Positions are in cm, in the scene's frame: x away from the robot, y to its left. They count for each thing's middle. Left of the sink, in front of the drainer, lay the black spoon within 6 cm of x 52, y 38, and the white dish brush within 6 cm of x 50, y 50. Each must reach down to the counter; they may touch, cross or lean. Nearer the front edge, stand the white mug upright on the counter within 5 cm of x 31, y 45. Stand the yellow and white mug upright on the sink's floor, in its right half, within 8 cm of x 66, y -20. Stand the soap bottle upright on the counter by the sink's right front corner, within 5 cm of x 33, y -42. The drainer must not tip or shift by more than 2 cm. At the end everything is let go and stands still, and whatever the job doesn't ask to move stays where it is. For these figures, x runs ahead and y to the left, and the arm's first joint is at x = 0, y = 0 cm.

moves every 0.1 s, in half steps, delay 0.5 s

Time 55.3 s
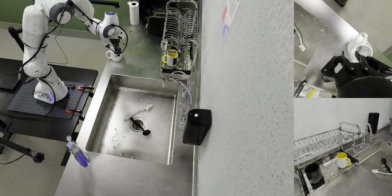C556 R440778545501600499455501590049e385635475

R530536414503500506500
R534538421506500503500
R524530449507500502500
R526534452507498502500
R529536449506498503500
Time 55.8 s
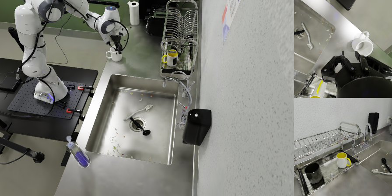C556 R444768536502600497457503590049e378630471

R536542438504498502500
R529534452
R532540449506498500500
R535542446506496500500
R540548437506496500500
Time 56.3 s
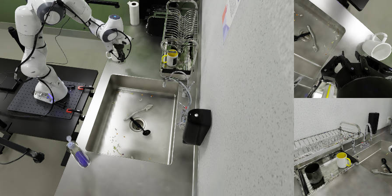C556 R450773522500600497458503591049e381631467

R532540452
R534544451
R535548449506498500500
R541552441
R538544455
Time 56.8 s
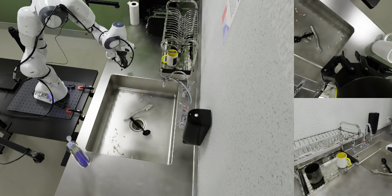C556 R455779511500600497460502591049e385633464

R542548454
R546550453
R549558444504498499500
R543548458
R543552455
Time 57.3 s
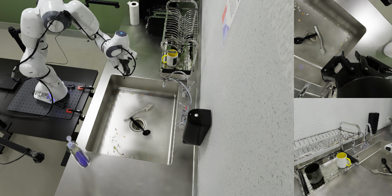C556 R459786499499600498460502592049e390636461

R545556454
R549562444
R543552458
R545556454504498499500
R546560453
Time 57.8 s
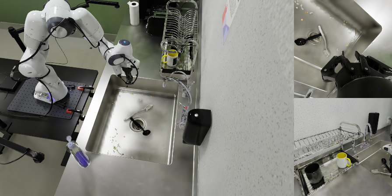C556 R464793488499600498461502592049e396640458

R551566443
R543554458
R545558454504498499500
R546562453
R551568446504500499500
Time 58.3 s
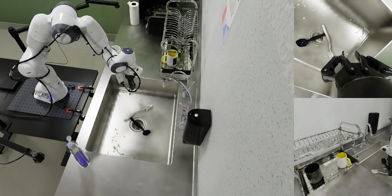C556 R469801478499600498462502592049e402646454

R543558458
R543560458
R542558460506498497500
R542556460506498497500
R540552461506498497500
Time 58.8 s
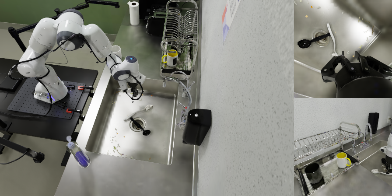C556 R474809468499600497462502593049e408653451

R535546471
R532540476
R531536483
R528530486
R526528487
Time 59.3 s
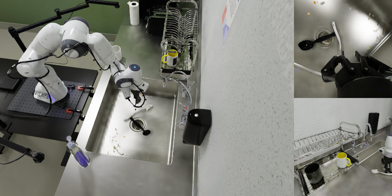C556 R478818459498600498463502593049e412661446

R523526487
R522526485
R522526485
R519524488
R516520494
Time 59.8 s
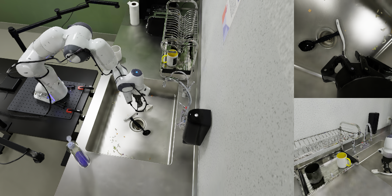C556 R481822455498600498464501593049e414666444

R514516498
R514514501
R514512501
R514512501
R511512501
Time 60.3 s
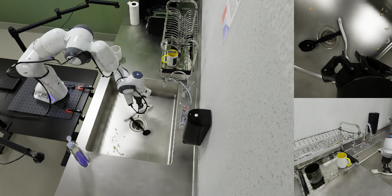C556 R483825452498600498464501593049e415668443

R508508500
R506506503
R503500506
R501498504
R498496504
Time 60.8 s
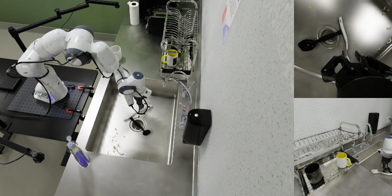C556 R484826452499600498463501593049e416669442

R499496501
R497498500
R497498500
R497498500
R497498500
